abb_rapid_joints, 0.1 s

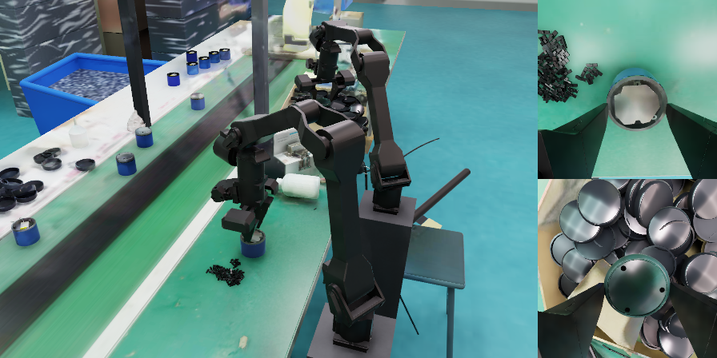R joints -54 121 114 -69 0 0, 273 -603 128, 13 -19 -97, -81 -59 0, 55. L joints -33 102 72 -60 0 -32, 264 56 59, 0 0 -100, -2 -100 0, 51. Camera -70 880 705, 29 -81 -50, -94 -33 -1
T_ROB_R: MoveAbsJ [-53.7,121.5,113.7,-68.9,0.4,0.4], vmax, fine, tool0;
T_ROB_R: g_MoveTo 54.5;
T_ROB_L: MoveAbsJ [-33.3,101.8,71.9,-60.2,-0.1,-32.1], vmax, fine, tool0;
T_ROB_L: g_MoveTo 51.5;

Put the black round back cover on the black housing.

T_ROB_R: MoveAbsJ [-50.8,107.5,103.0,-69.8,0.3,-0.5], vmax, fine, tool0;
T_ROB_R: g_MoveTo 50.1;
T_ROB_L: MoveAbsJ [-33.3,101.8,71.9,-60.1,-0.1,-32.1], vmax, fine, tool0;
T_ROB_L: g_MoveTo 52.0;
